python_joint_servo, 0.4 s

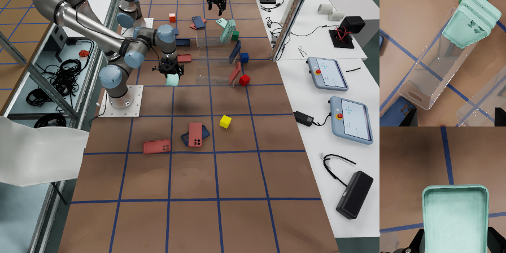R joints 75 -113 138 -116 -86 83, 325 -300 136, 1 8 -100, -99 14 0, 73. L joints -96 -108 -82 -81 87 -47, 594 160 243, -3 -6 -100, 65 -76 2, 88. Camera 431 -1136 1006, -1 50 -87, 100 -1 -1
right.servo_j([1.310, -1.965, 2.404, -2.027, -1.497, 1.452])
right.gripper.move(0.073)
left.servo_j([-1.680, -1.885, -1.439, -1.411, 1.515, -0.823])
left.gripper.move(0.088)

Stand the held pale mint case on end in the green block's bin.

right.servo_j([1.639, -1.682, 2.119, -2.061, -1.370, 1.713])
right.gripper.move(0.050)
left.servo_j([-1.575, -1.658, -1.674, -1.439, 1.026, -1.462])
